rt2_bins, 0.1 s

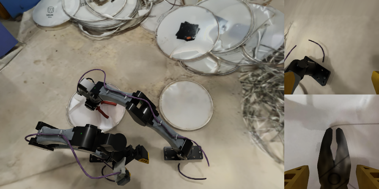R 304 302 23, 17 34 -92, 88 -47 -1, 53. L -81 46 227, -46 -68 -57, -41 73 -54, 92. Camera -139 38 966, 46 -2 -89, -3 -100 1

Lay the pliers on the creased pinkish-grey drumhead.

0 129 127 136 127 128 127 94 128 128 128 128 128 128 1
